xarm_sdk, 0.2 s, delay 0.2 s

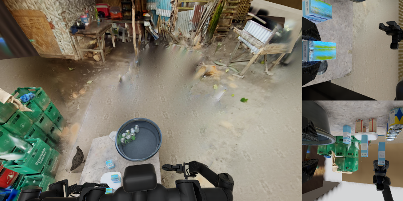R 266 -164 232, 19 98 -9, 0 9 100, 37. L 121 272 256, -4 -83 -56, -100 4 1, 34. Camera -64 -55 1442, 68 -4 -73, -8 -100 -1
right.set_servo_cartesian([266.1, -164.4, 232.4, 94.9, 0.7, 169.1])
right.set_gripper_position(336)
left.set_servo_cartesian([121.3, 271.7, 255.9, 179.2, -55.8, -91.8])
left.set_gripper_position(308)

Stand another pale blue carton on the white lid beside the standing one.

right.set_servo_cartesian([266.1, -164.4, 232.2, 95.0, 0.7, 169.1])
right.set_gripper_position(343)
left.set_servo_cartesian([205.7, 317.0, 234.3, 179.5, -55.1, -89.8])
left.set_gripper_position(0)
